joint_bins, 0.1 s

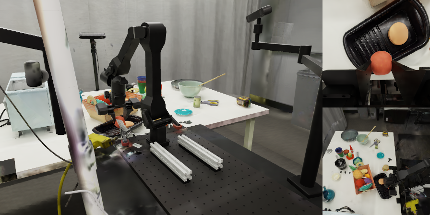R joints 11 90 43 -32 3 14, 269 45 72, 19 -2 -98, -4 -100 1, 34. Camera -684 375 477, 82 -47 -33, -50 -87 -1

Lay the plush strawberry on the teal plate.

128 128 127 129 128 128 74
